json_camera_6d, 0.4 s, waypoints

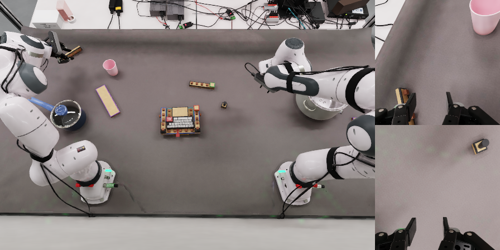R 420 -197 1174, 1 35 94, -74 -63 24, 44. L -711 -427 1325, 39 -9 92, 31 95 -4, 49. Camera 1214, -1 -34 -94
{"right": {"position": [0.420, -0.197, 1.174], "rotation": [-0.677, 0.694, -0.246, -0.736, -0.632, 0.243], "gripper": 0.044}, "left": {"position": [-0.711, -0.427, 1.325], "rotation": [0.869, -0.297, -0.397, 0.308, 0.951, -0.038], "gripper": 0.049}}

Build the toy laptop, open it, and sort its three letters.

{"right": {"position": [0.419, -0.197, 1.175], "rotation": [-0.677, 0.693, -0.246, -0.735, -0.632, 0.243], "gripper": 0.043}, "left": {"position": [-0.773, -0.443, 1.340], "rotation": [0.760, -0.449, -0.469, 0.460, 0.882, -0.099], "gripper": 0.049}}
